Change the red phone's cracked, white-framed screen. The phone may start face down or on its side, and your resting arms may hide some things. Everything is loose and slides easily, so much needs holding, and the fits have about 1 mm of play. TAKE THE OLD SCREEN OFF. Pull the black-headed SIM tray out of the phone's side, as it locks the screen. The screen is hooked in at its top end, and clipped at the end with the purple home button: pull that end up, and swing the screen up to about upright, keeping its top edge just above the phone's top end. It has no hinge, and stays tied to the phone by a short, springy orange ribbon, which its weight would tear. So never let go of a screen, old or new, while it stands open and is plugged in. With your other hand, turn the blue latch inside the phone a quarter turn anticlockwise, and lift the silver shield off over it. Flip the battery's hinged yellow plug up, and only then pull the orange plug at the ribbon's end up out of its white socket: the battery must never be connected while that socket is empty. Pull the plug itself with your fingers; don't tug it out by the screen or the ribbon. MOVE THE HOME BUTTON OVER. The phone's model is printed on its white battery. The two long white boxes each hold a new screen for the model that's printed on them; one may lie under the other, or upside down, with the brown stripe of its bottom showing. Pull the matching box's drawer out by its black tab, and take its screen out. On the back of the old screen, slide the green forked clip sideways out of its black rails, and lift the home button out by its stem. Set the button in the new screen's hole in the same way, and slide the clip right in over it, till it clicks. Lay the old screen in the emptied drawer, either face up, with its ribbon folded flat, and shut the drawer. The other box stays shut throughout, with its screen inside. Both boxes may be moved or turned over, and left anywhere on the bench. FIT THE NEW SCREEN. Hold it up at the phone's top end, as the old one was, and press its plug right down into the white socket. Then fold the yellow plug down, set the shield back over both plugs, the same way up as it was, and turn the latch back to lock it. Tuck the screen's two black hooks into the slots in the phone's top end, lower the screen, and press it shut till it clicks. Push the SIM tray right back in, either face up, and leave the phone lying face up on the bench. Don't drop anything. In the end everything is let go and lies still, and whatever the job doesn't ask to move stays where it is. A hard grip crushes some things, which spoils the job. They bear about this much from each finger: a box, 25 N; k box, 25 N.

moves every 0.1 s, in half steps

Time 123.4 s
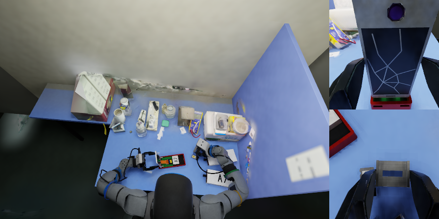C560 R550751321449580532553500585037e581700264 L494734304599499513513501401064e436704271

R529496513500514502500
R529498513502512502500
R529500515502514502500
R527500513502512502500
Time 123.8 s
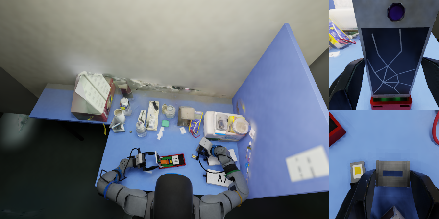C560 R555752323451580535558500581037e581700264 L494734304599499513513501401064e436704271

R523500511502512502500
R521500511502510502500
R519500511502510502500
R517500511502510502500
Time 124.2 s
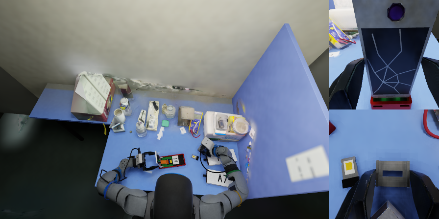C560 R558753324453580537562500578037e581700264 L494734304599499513513501401064e436704271

R515496511502508502500
R512496509502508502500
R508500506
R504500506
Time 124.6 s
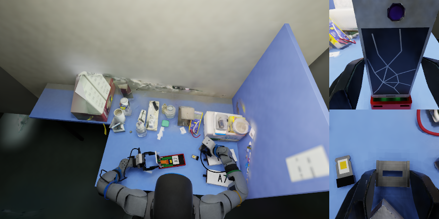C560 R559753325454580539565500576037e581700264 L494734304599499513513501401064e436704271

R504504504
R504504504
R504504504
R504506504
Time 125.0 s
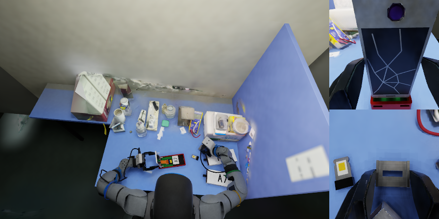C560 R559754325453579540565500576037e581701264 L494734304599499513513501401064e436704271

R506508502
R506508502
R506506502
R506508502
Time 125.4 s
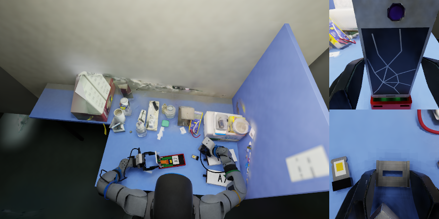C560 R559756325453579540565501576037e580702265 L494734304599499513513501401064e436704271

R504508502
R504508500
R506506502
R506502502
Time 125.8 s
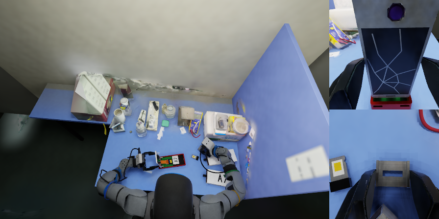C560 R559757325453579540565501576037e580702265 L494734304599499513513501401064e436704271

R506502500
R504498502
R504498502
R504498502
R504498502
hold
R502498500500500500514
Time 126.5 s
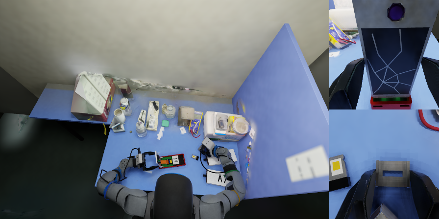C560 R559757325453579540565500576039e580703265 L494734304599499513513501401064e436704271

hold
R502498500500500500496
R502500502500500500488
R500500502500500500492
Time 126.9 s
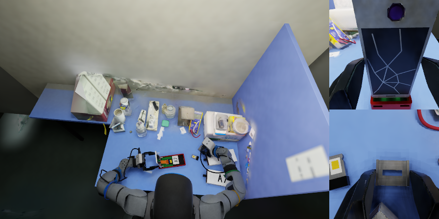C560 R560757325454579540566500575038e580702265 L494734304599499513513501401064e436704271

hold
hold
hold
R498500500500500500513
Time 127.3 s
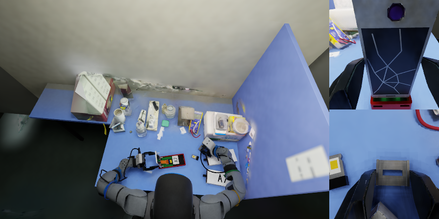C560 R560757325454579540566500575040e580702265 L494734304599499513513501401064e436704271

R498500500500500500514
R498500500500500500509
hold
hold
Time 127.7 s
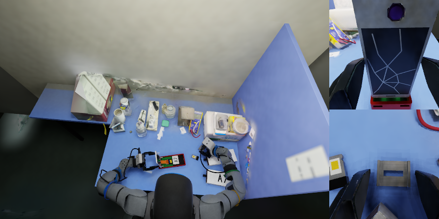C560 R560757325454579540566500575051e580702265 L494734304599499513513501401064e436704271

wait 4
R498468492500496500500
R493436486500494498500
R483442485500490498477
R467470486498488500477
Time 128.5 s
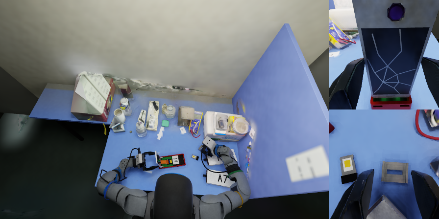C560 R558750324454580538562498579037e583698263 L494734304599499513513501401064e436704271

R463492488496486498486
R469496487498484496500
R471500485498484494500
R477500487498488494500
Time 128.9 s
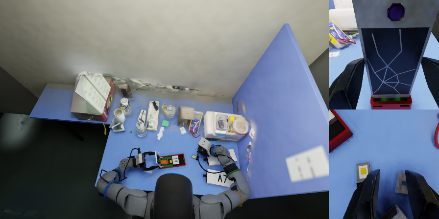C560 R552749321452581532554499584029e582698264 L494734304599499513513501401064e436704271

R477500489498488494500
R475500489498486494500
R471502489500484494500
R469502487500484494500
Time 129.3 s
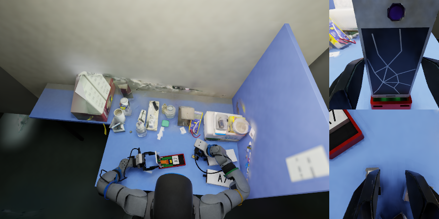C560 R548749319452583528547498588029e582697266 L494734304599499513513501401064e436704271

R469502487500484494500
R475502489498488494500
R475502489498488494500
R473504489498486494500
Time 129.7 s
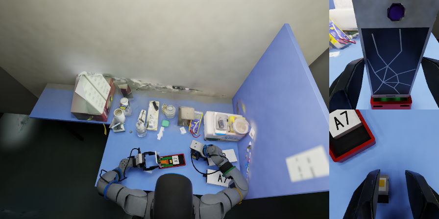C560 R543749317452585523539497592029e581698267 L494734304599499513513501401064e436704271

R469504487498484494500
R469504487498484494500
R469504485498484494500
R475502489500488496500
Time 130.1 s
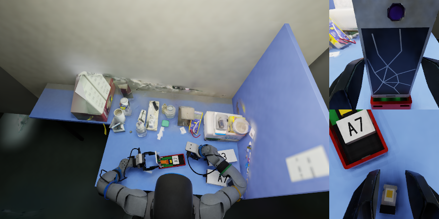C560 R537749315453587517530497595029e579698270 L494734304599499513513501401064e436704271

R475502489500488496500
R473502489500486494500
R469502489500484494500
R469504487498484494500
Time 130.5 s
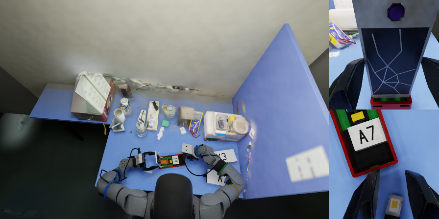C560 R532749313454588513521497598029e578698272 L494734304599499513513501401064e436704271

R469506487498484494500
R475504489498486494500
R475504489500486494500
R475504489500486494500e483510513
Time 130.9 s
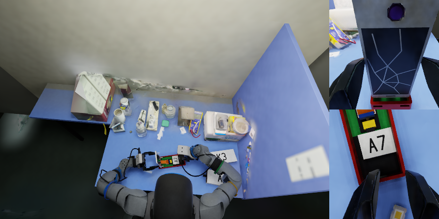C560 R527750311456589508513498599029e575698275 L494734304599499513513501401064e436704271

R471504487500486494500e481512515
R474502491500486494500
R478502493500488494500
R478502493500488496500
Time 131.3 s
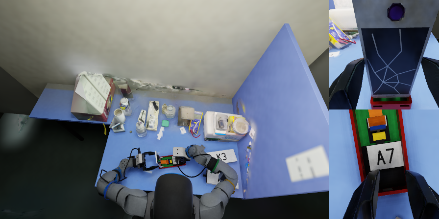C560 R523750309458591504504498600029e572700278 L494734304599499513513501401064e436704271

R484504493498492496500
R484504495500492496500
R486502495500492496500
R486502495500492496500
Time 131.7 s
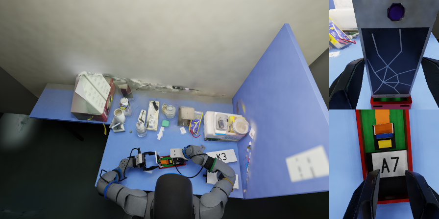C560 R520751308459591501499498600029e570700280 L494734304599499513513501401064e436704271

R488502497500494496500
R486502497500494498500
R490502498500494498500
R490502498
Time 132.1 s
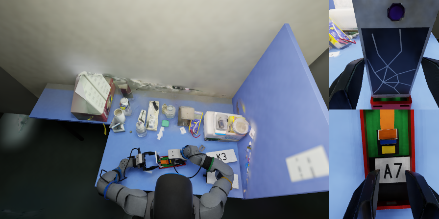C560 R518751307461592499495499600029e568700281 L494734304599499513513501401064e436704271

R490500498500494498500
R490500498
R492500500500496498500
R492502500
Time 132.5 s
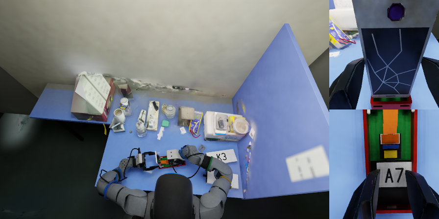C560 R516751306461592497492500600029e567700282 L494734304599499513513501401064e436704271

R492502500502496498500
R492500498
R492500500502496498500
R492500498500494498500
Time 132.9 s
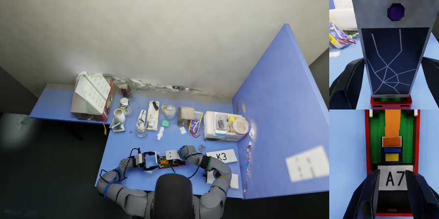C560 R515751306463593496490500600029e566700282 L494734304599499513513501401064e436704271

R490500498
R492500498
R492500500500496500500
R496500502
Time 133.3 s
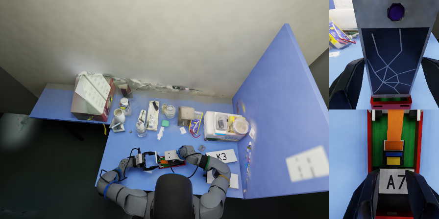C560 R514752305463593495488501599029e565700283 L494734304599499513513501401064e436704271

R496500502
hold
R496498502
R496498502
hold
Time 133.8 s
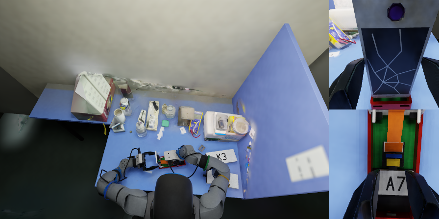C560 R514752305463593495487500599029e565700283 L494734304599499513513501401064e436704271

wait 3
R498504500502500498500
R496508500502500496500
R498512500502500494500
R498514500500500494500
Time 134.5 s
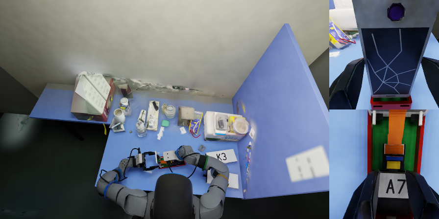C560 R513753305465594495487500599029e563700284 L494734304599499513513501401064e436704271

R500514502500502494500
R498512500
R500508500502502496500
R500508500
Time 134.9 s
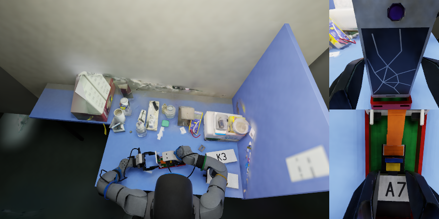C560 R512754305467594495487500599029e562701284 L494734304599499513513501401064e436704271

R500508500502500496500
R498510498500498496500
R500510498500500494500
R500510500
